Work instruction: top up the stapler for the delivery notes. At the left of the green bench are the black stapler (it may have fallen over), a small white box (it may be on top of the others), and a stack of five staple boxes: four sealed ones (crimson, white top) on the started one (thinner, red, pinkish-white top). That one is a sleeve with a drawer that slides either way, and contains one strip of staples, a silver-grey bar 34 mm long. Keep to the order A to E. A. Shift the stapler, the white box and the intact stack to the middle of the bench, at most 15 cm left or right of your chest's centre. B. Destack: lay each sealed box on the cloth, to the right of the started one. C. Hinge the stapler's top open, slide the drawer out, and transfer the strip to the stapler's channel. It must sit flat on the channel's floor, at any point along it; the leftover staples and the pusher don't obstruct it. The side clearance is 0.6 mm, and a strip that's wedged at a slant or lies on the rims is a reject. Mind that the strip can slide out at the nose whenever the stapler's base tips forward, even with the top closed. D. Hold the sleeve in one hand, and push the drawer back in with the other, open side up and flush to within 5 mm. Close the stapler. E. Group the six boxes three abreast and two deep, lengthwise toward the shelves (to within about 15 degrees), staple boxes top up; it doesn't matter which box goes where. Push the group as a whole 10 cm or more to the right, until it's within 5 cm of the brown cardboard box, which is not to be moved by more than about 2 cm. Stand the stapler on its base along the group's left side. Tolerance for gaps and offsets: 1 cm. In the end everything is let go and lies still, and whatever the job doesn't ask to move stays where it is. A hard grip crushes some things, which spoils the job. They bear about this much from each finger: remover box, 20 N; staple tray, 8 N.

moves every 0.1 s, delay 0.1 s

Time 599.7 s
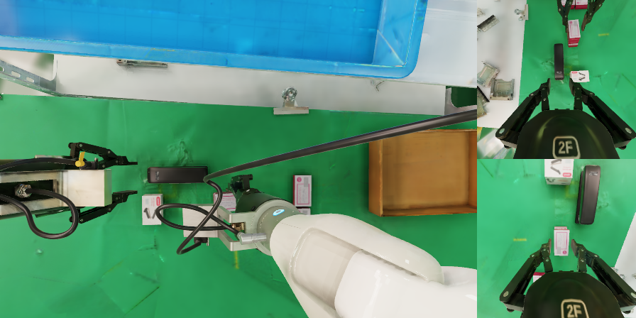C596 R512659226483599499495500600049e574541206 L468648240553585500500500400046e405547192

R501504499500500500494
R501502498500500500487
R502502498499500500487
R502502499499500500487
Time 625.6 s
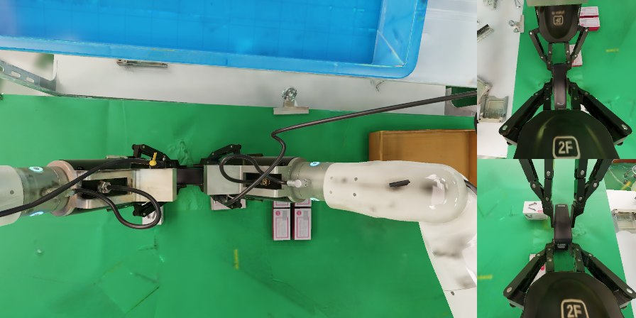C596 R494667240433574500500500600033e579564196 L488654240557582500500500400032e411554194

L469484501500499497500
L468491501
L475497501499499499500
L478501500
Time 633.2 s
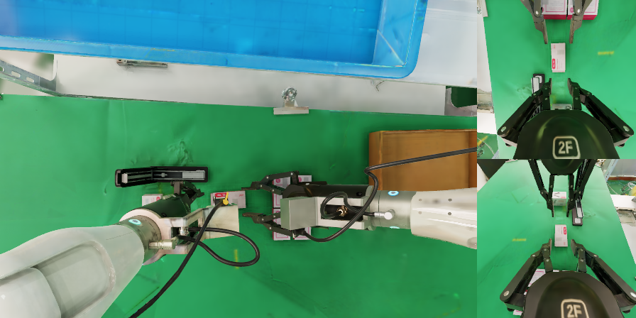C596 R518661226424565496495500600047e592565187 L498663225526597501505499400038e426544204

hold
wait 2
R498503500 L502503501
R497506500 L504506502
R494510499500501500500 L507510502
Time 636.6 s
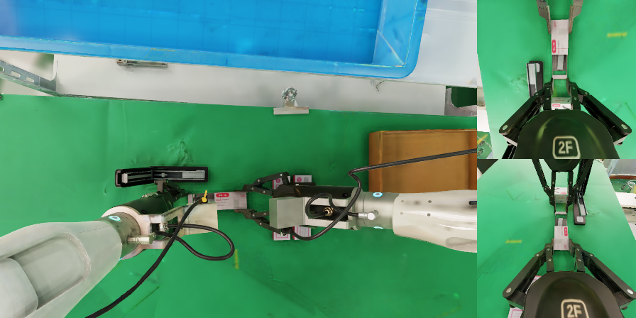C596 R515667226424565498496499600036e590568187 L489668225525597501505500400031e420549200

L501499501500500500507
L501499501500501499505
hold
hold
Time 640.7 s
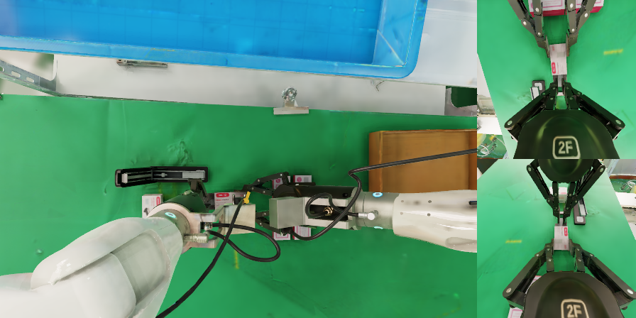C596 R515667226424565498496499600036e590568187 L500667226518598500498501400008e437550205

L498502498
L498502498
L498502498
L499502498
L498500498
L498499498
L497492499
L496486499
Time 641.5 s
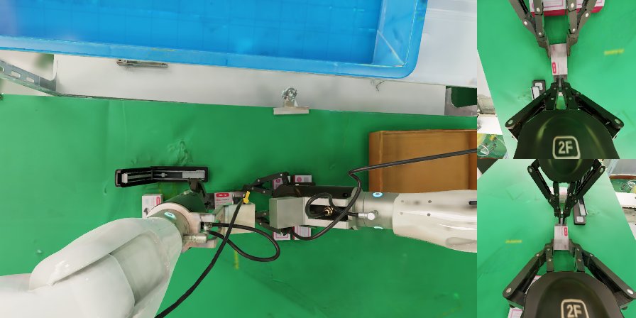C596 R515667226424565498496499600036e590568187 L500666225517599500498500400005e436549205

L497477504502499500500
L496472506503499499500
L489477515503500499500
L483485521503499499500
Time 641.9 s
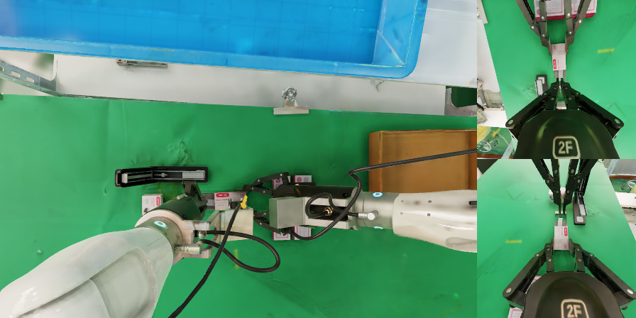C596 R515667226424565498496499600036e590568187 L498659227518598502499502400004e433545205

L481493523503498499500e481501495
L484496520503499498500e483504495
L486499516
L491499512502499499500
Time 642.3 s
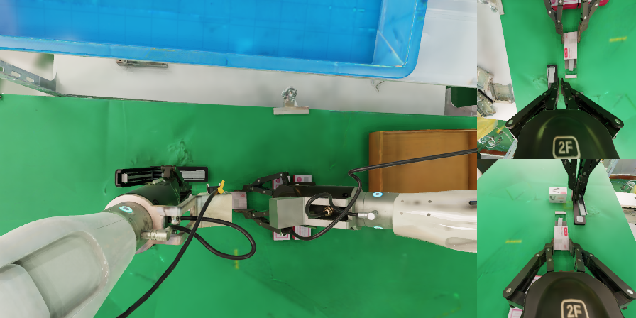C596 R515667226424565498496499600036e590568187 L490656235519598506499506400004e427544204

L495499510
L495500509
L496501509502499499500
L497501507
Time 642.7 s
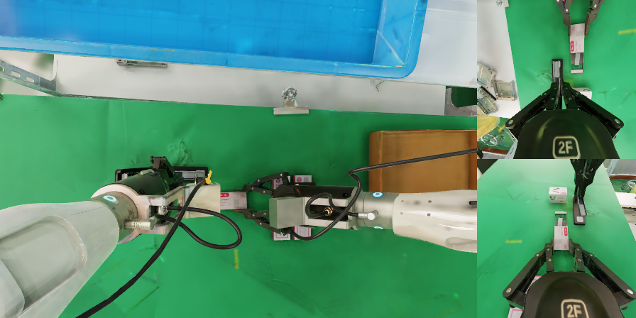C596 R515667226424565498496499600036e590568187 L487656238519598508500508400004e425544203

L496500506
L497500506
L499501505501500499500
L500503504502500499500
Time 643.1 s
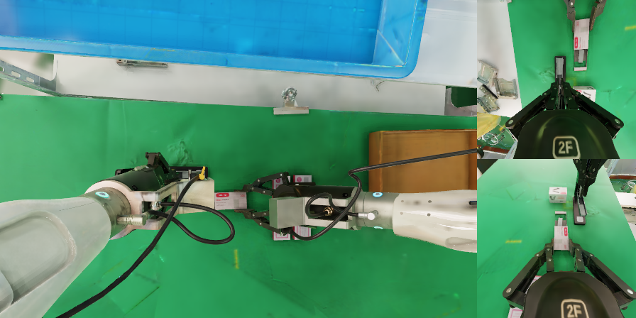C596 R515667226424565498496499600036e590568187 L485657240520598509500509400004e423545202

L500502503
hold
L501499502
hold
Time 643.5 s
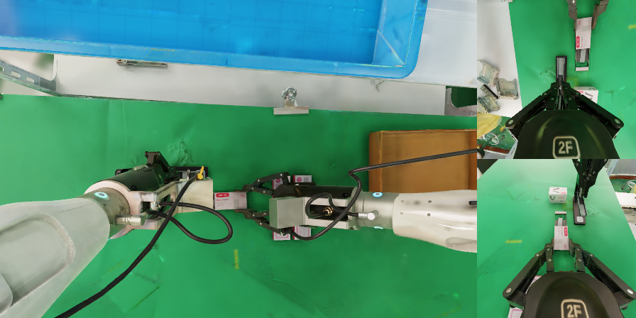C596 R515667226424565498496499600036e590568187 L485658241520597510500511401004e422546202

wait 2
L502497498499500500511
L504495496499500500511
L511495488497500501507
L518495481496500502500
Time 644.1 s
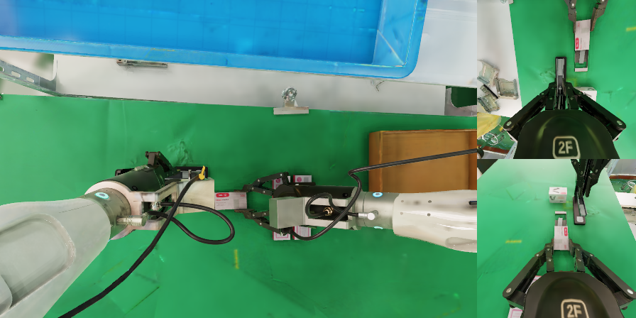C596 R515667226424565498496499600036e590568187 L487657239520598509501508400014e425545203

L523499476495501502500
L522502474495502502500
L515502481497501501500
L511507486498500501500
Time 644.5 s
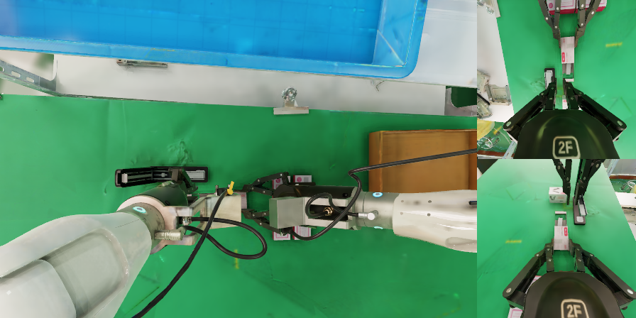C596 R515667226424565498496499600036e590568187 L495656231518598503500503400014e431544205

L509512487498500501500
L509511488
L505510494
L503511497
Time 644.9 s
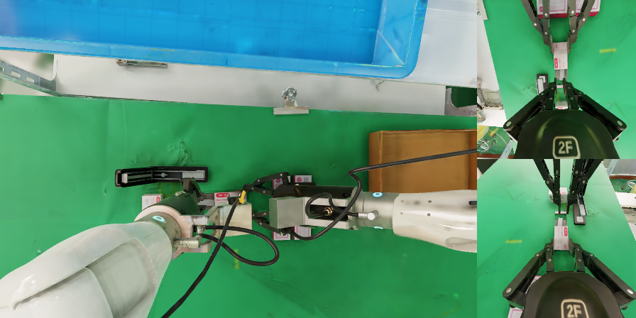C596 R515667226424565498496499600036e590568187 L498661227517598501501501400014e435547205

L502511497
L502508498499500500500
L501507499
L501507499
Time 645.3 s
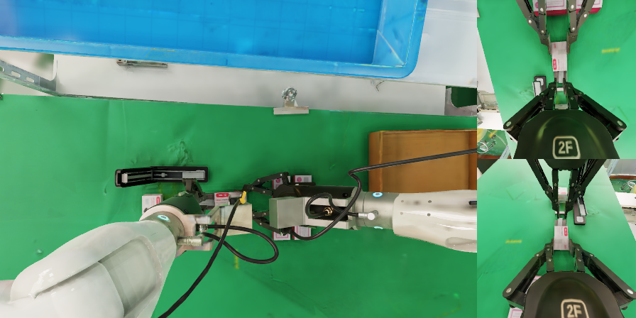C596 R515667226424565498496499600036e590568187 L499664226517598501501501400014e435549205

L501507499
L501505499
L501503499
L501502499
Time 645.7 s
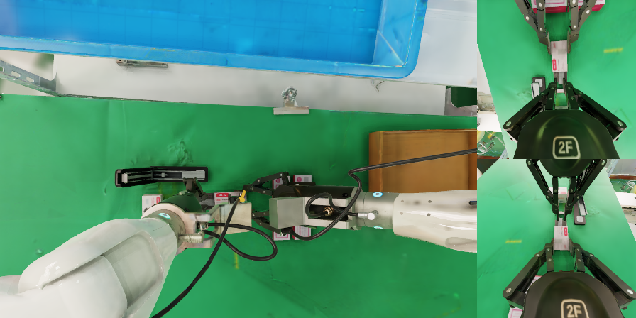C596 R515667226424565498496499600036e590568187 L499666226517598501501500400014e436551205

L501502499e502506499
L501501499e502506499
L500500498
hold
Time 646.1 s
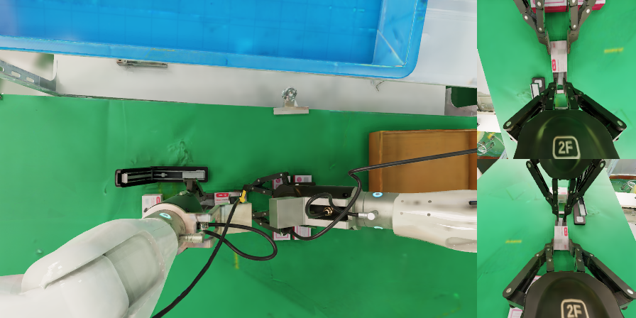C596 R515667226424565498496499600036e590568187 L499667226517598500501500400014e436552204

hold
hold
hold
hold
hold
